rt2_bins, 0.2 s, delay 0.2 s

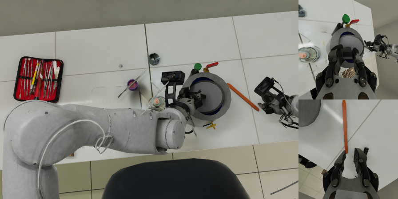R 379 -475 51, 33 27 -90, 63 -78 0, 25. L 400 -170 203, 58 -54 -61, -19 -82 54, 25. Camera 188 6 993, 26 -3 -97, -10 -100 0

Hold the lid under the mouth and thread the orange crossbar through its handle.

0 129 127 129 128 128 128 199 130 128 126 126 121 107 255
